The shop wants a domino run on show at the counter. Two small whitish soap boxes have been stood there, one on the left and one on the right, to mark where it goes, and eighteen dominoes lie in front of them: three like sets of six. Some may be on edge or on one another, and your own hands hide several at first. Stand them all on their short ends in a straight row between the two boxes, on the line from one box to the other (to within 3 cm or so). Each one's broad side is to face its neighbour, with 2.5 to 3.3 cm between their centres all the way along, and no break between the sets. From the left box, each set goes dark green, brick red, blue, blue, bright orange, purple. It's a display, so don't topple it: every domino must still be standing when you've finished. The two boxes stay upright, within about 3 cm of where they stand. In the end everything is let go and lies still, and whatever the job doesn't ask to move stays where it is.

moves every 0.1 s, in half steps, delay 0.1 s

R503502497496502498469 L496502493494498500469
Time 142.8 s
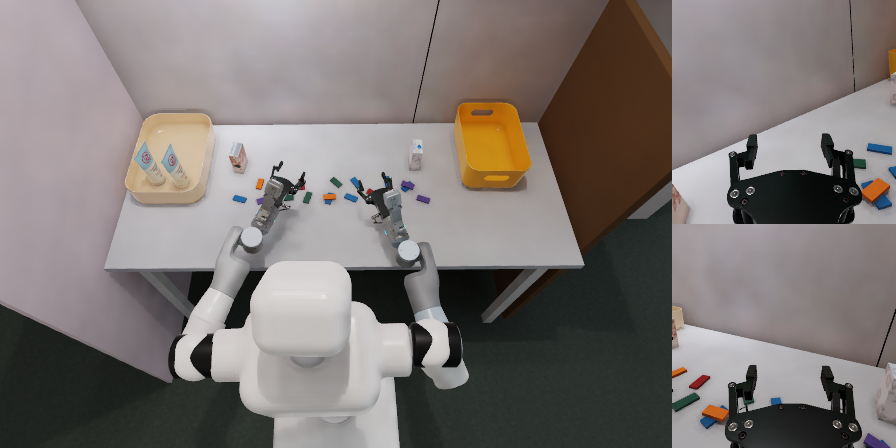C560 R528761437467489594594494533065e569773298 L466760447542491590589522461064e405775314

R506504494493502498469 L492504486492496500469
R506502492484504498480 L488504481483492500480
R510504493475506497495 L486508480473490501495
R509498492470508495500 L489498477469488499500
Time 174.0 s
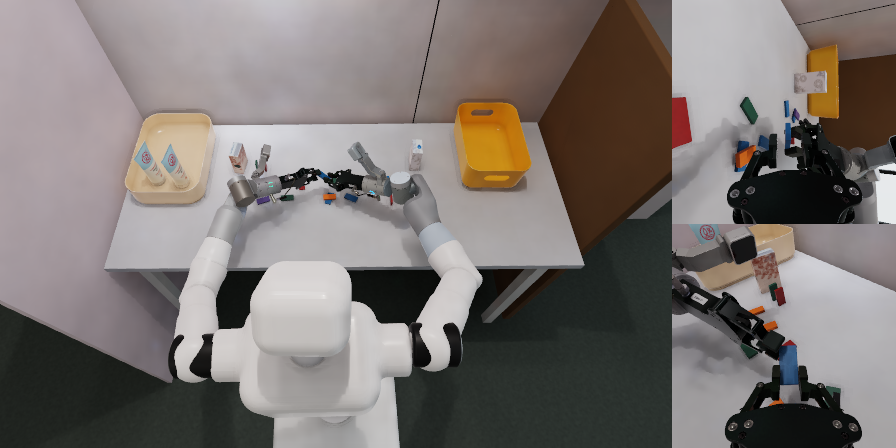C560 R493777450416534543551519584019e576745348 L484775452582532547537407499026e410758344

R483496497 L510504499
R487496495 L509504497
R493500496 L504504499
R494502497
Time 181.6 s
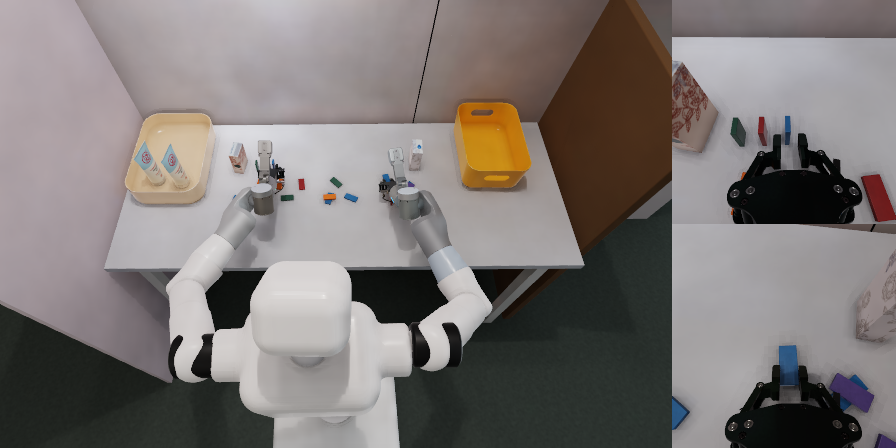C560 R542788456488563577599501515020e583754333 L446786468500551586600499500019e403753345

R441458493506488506490 L533466463495506486508
R432472490507484507490 L540464470492508480505
R428478488505480509490 L543466473491510476500
R428484488507478510490 L543468476489512471500
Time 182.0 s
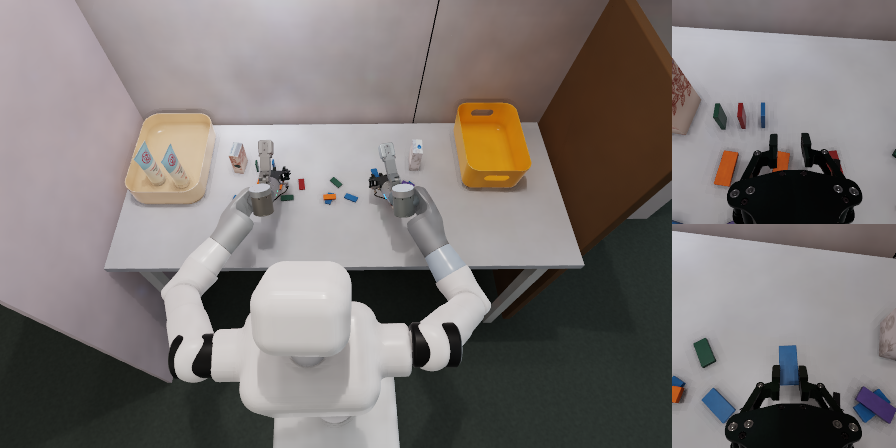C560 R531783455477559578597505525020e583754334 L454780462512555583599486495025e400754343

R430482490510476510490 L547470477487514469500
R434486489510472510490 L546470481487512466500
R434486489511468512490 L549470481487512466500
R438490490512468513490 L553474480487514466500
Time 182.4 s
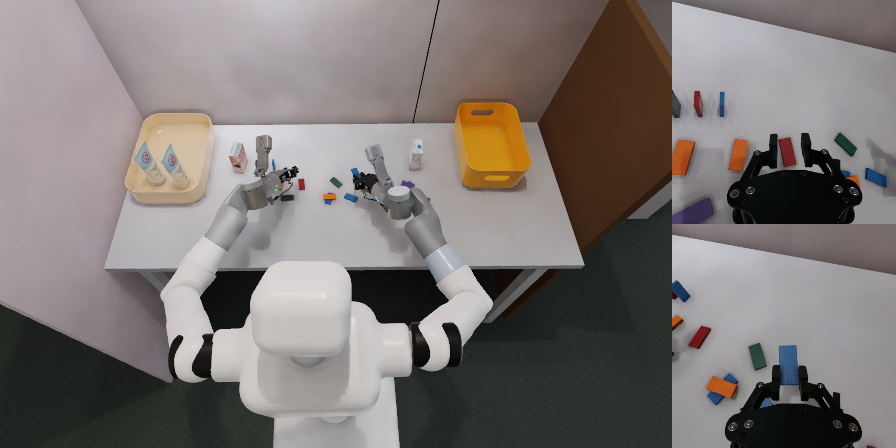C560 R515778452456549575589512545020e583753335 L465775457534558574591461489025e401755343

R438492490512468513490 L554476481487514466500
R451494492512468513490 L543486487485512467500e518510502
R462494495511468512490 L534490489484514466500e517508500
R475500499510474510490 L526494492484514466500
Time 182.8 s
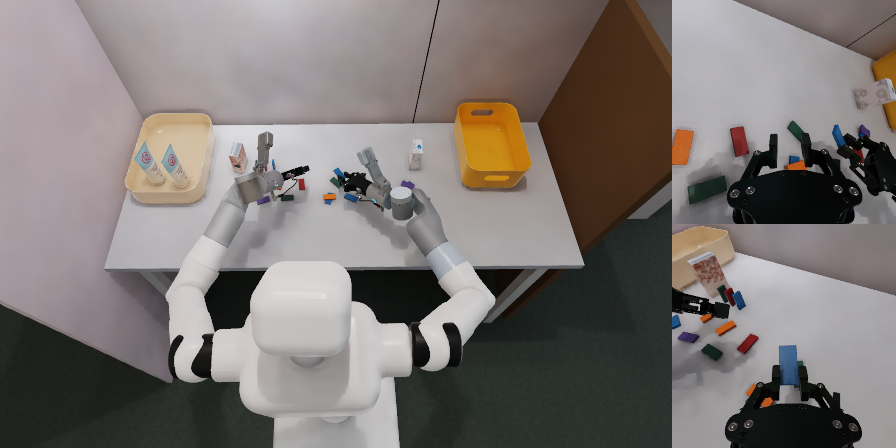C560 R504776450433536565573515567020e584751336 L476770454556553563577438484025e403755344

R477498499510476510490e484498515 L518496496485512467500
R475498497507478510490 L518496496485512467500
R477494499505482509490 L518498496485512467500
R477492502506486506490 L520500498487510471500
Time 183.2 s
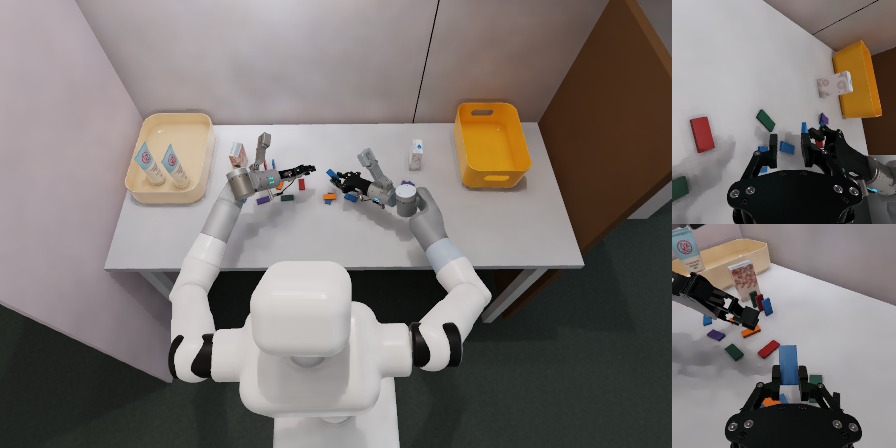C560 R499775450420526554559516579020e581750340 L481770452576542550555418486025e405755345

R476496501504488504490 L518502499489508477500
R482498498503492503490 L511500500495504486500
R486498500 L508504500496502493500
R484498498501496501490 L513504499497502494500
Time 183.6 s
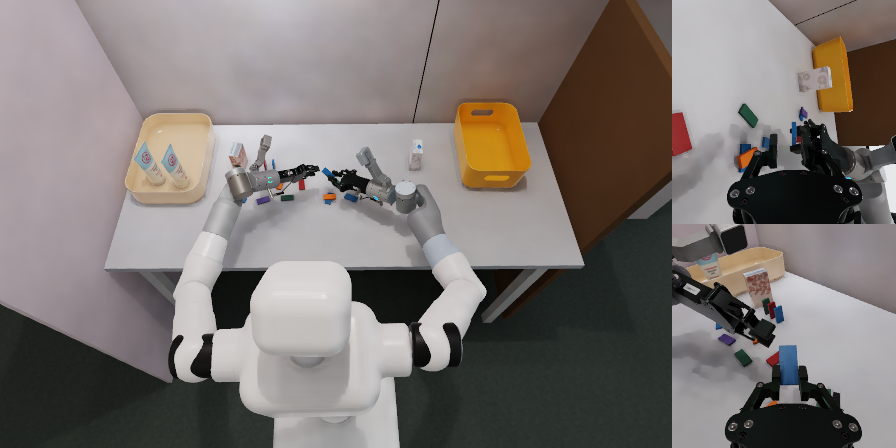C560 R496774450418523552556515582020e579750342 L483770452580537546547413488025e407755346

R480496497 L514504498497502494500e496492504
R487500498 L509504497e490490504
R487498498 L503508500
R484496498 L506506500
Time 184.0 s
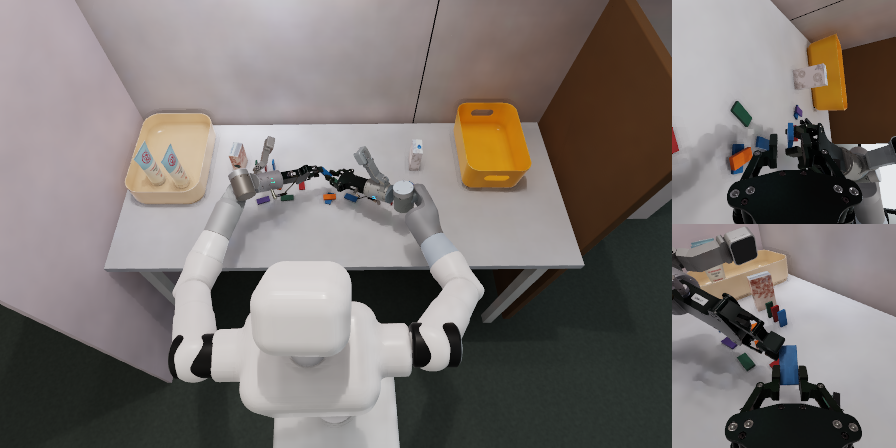C560 R494773450417523551555515582020e578750343 L486771452582536545545411488025e407754347

R483496497 L510506499
R487500495 L507504499
R492502497
R494502497
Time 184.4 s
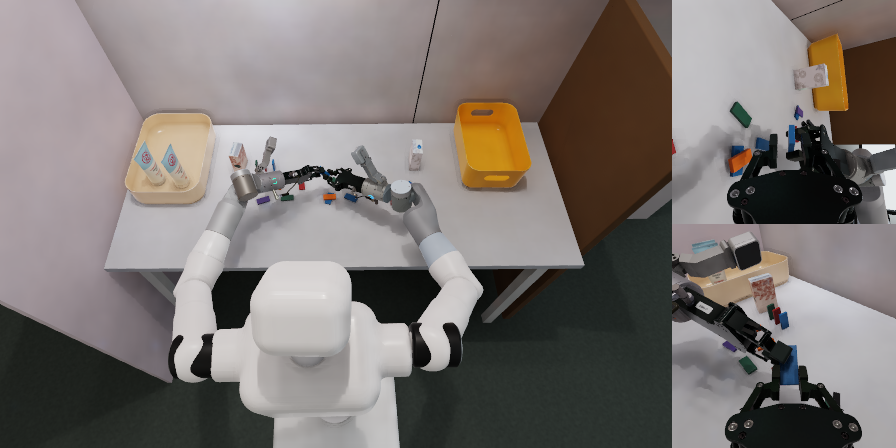C560 R493772450417522551554515583020e577750343 L487771452582536545545411488025e407754347

R496502498
R496502498
R496504498
R496504498
R497504497
R496502496
R497502497
R497504497
R499504499
R499504499
R497504497 L500498500500502497500
R497504497 L501498499
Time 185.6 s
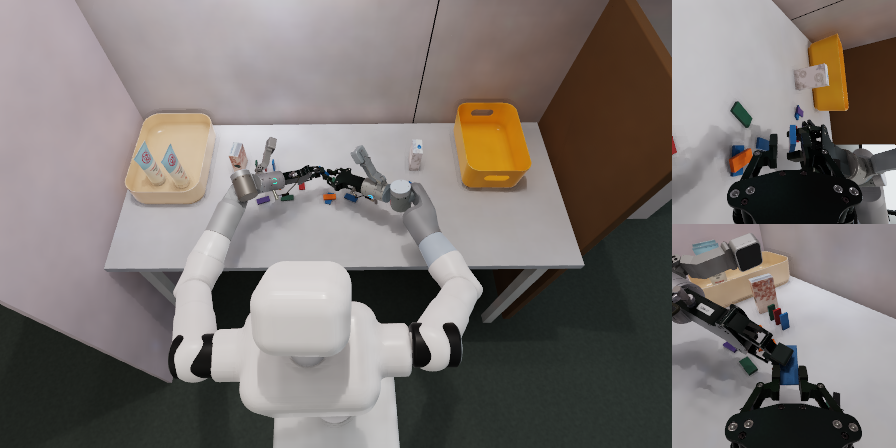C560 R492772450417522551554515583020e577750343 L487771452583535545544411488025e407754347

R497504497 L500498500500502500475
R497504497 L501496499500502500475
R499504499 L500496500500500500487
L499498501500500500495
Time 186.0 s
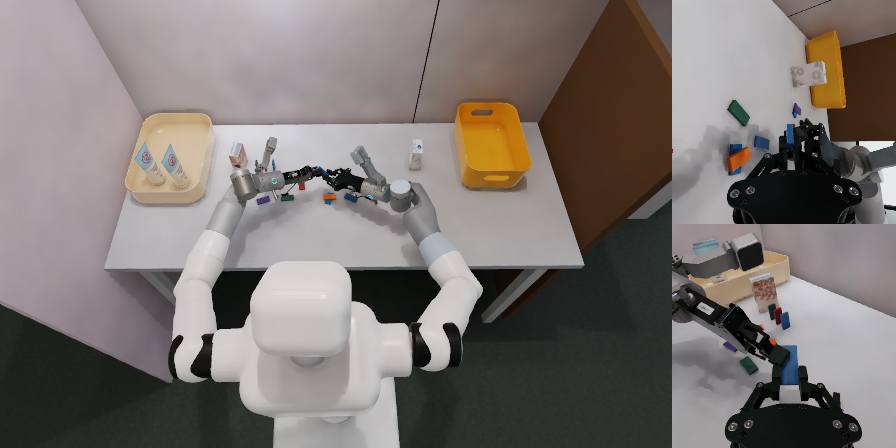C560 R492772450417523550554515583019e577750343 L488771451583535544544411488006e407754347

R499502499500498500517 L499498501500500500495
R499502499500498500517 L499498501500500500495
R507502496500500500514 L487498510
R512500489 L477498516e486480508
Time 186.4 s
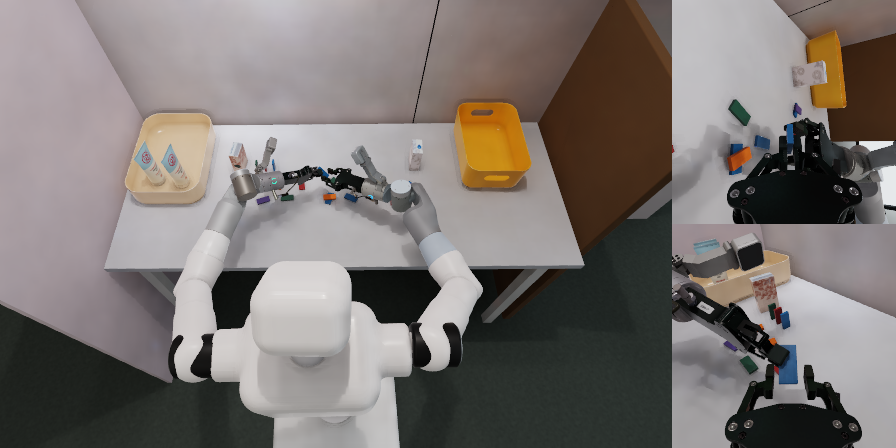C560 R493772449416522550554515583035e578750342 L487771452583534543543411488006e407753348

R519502488499502499500 L463504522505494509495e479480507
R519500491499506499500 L450510526508492517495
R517500489497510497500 L450510520511490526495
R514502486496512496500 L451510521513486531495
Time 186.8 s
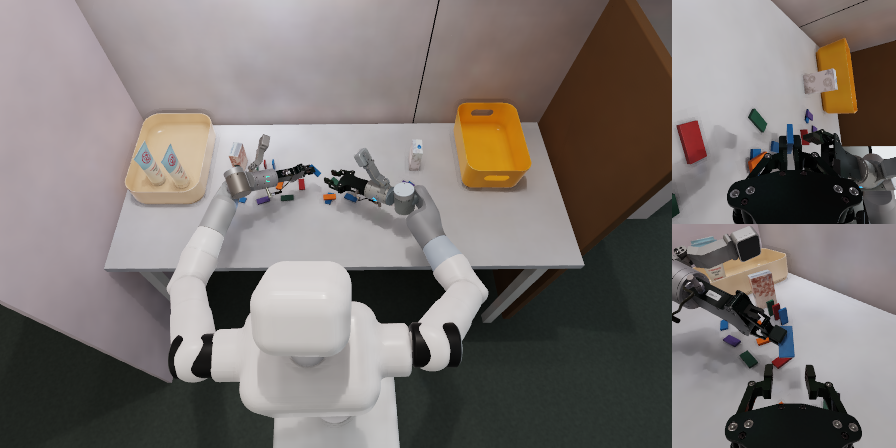C560 R496773447420525554558515580035e581751339 L477774457574543551557419486006e403750348

R510508488494518494500 L453510517515488533495
R505512487494522494500 L453514514515488533495
R495514486493524493500 L453516514515486533495
R493516490492526491500 L457518513515486533495
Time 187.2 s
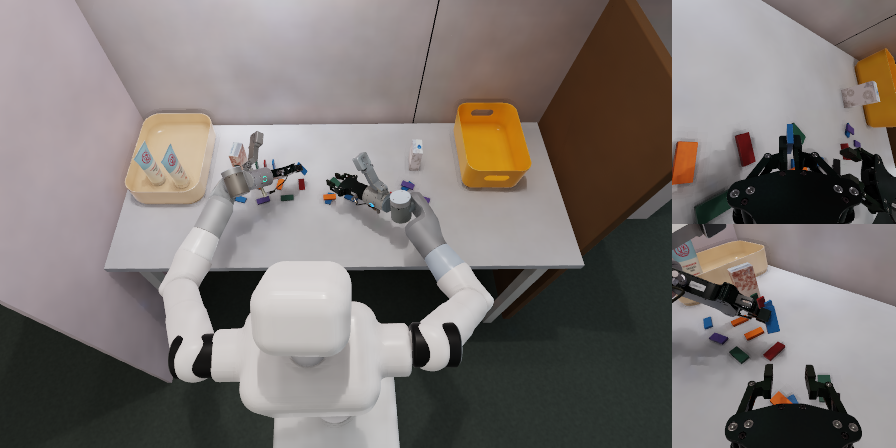C560 R498775446431532565571514569035e582754335 L468777460559553562574435485006e399750346

R486514491492528491525 L459518515515488533495
R483514491490532490525 L459518515515488533495
R482512490490534490516 L467514512516486534495
R480510491492534491500 L477510508515486533495
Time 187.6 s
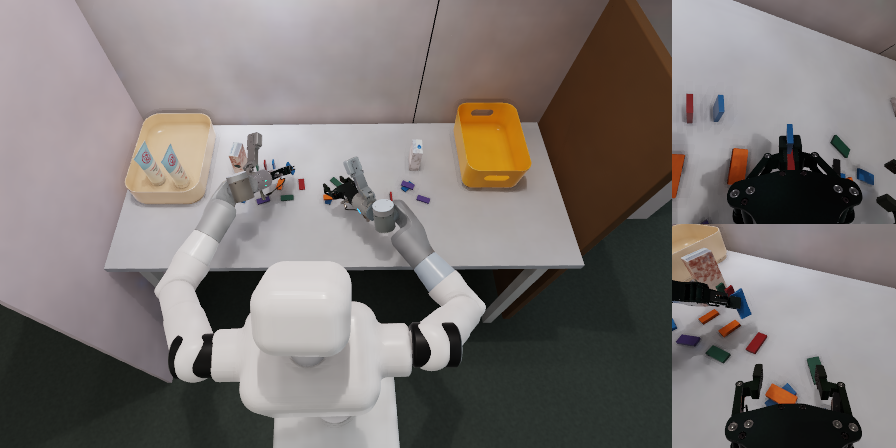C560 R498779445456543579589509545060e575760332 L457781464534558574591461489006e398751345

R480512491490532493500 L487508507515488533495
R479514490490532493500 L490508507515488533495
R482514493492528494500 L494510506513488531495
R480514491492524494500 L494510508513488531495
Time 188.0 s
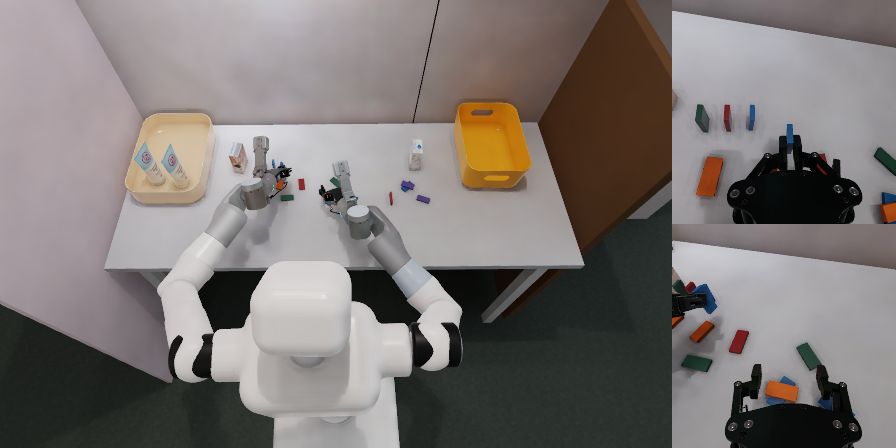C560 R496782444478550584597505522060e562765331 L453783466511555583599486496006e401752346

R489516494493524493500e434518497 L497510511512492527495
R486516494494520494500 L497512514509492521495
R489512494496510498500 L496506510505494511495
R493510496497504500500 L503504509
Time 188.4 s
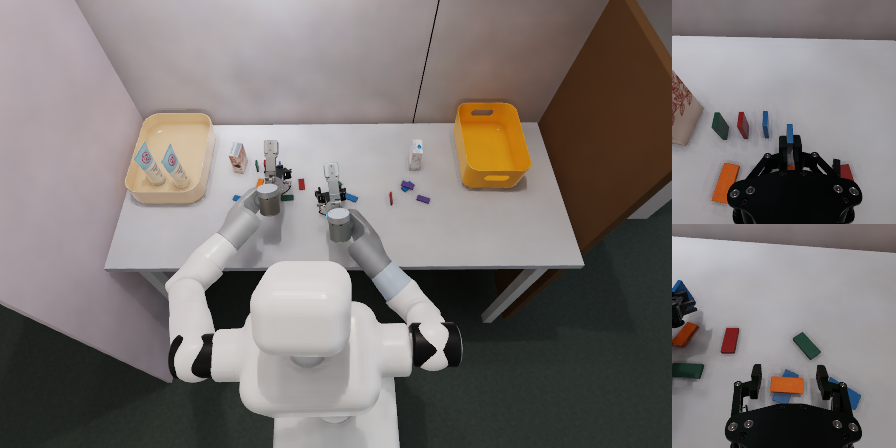C560 R494784443490553584599502511060e553768331 L452786468501551586600499500006e404752347

R500512497497506497500 L498502513501500501495
R499512496497508497500 L500504514501500504495
R496506496 L503502509
R496508496e508494509 L504502510
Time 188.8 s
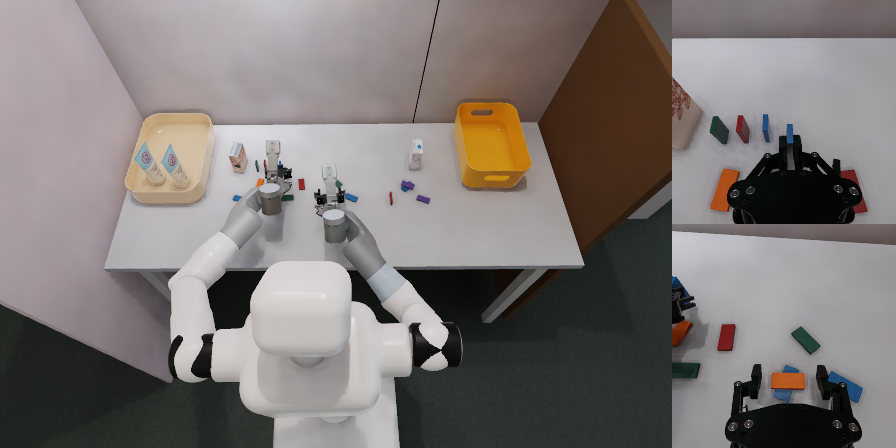C560 R494787443494554584600501507060e551768331 L452787471499551586600501500006e406751348

R499510496500502500500e512494510 L503502511
R501510499 L501502513
R499506499 L501500507
L503498503
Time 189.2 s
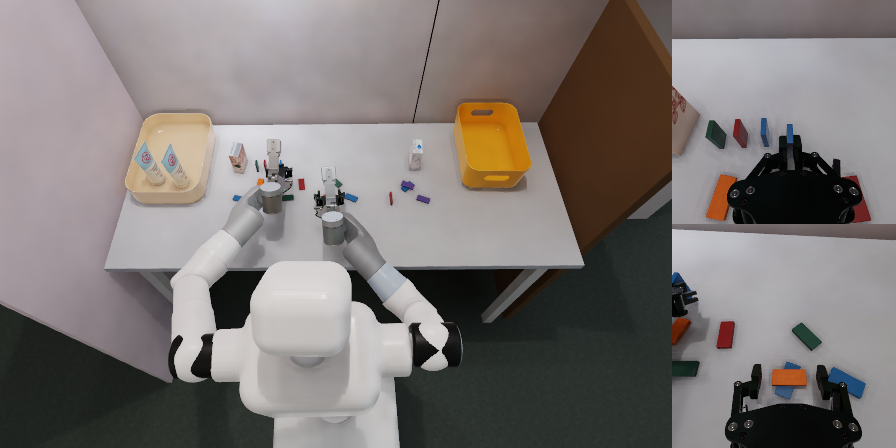C560 R495788442495554584600500506060e552768332 L452788472499551586600501500006e407751349

L501496501
L501496501
L501496501
L501496501
L501496501
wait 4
R500510503 L501506504
R500522506 L501514510
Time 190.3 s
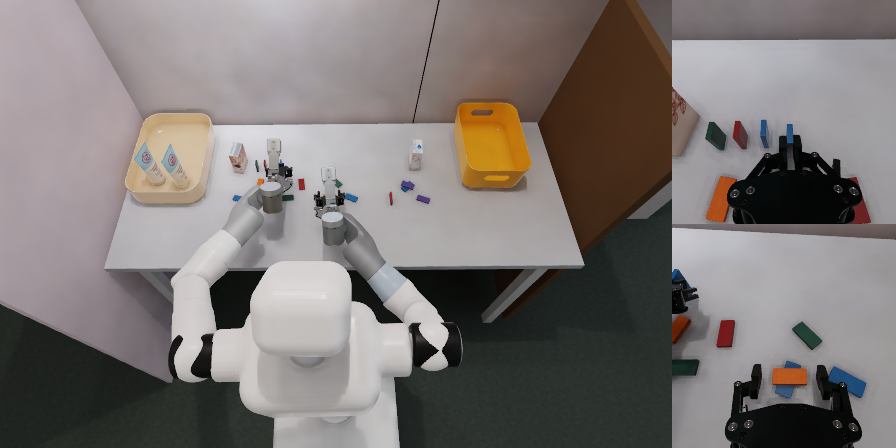C560 R494789442494554584600501506060e552768332 L452788473500550586600500500006e408751350

R503528506 L498518513
R504526507 L497516511
R503518506 L497512508
R503512503 L500508506
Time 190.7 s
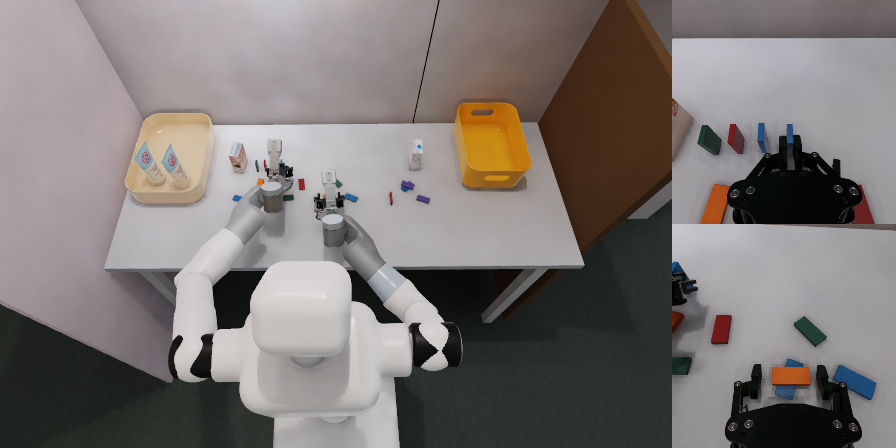C560 R495794443495555584600501506060e553767332 L452791475500550586600500500006e409751350

R500504503500500500460e510492510 L500504503500498500514
R501502501499500499460e511492512 L499502501500500500514
R503496503500500497460 L497504500500500500510
R501498501500500500460 L494504500
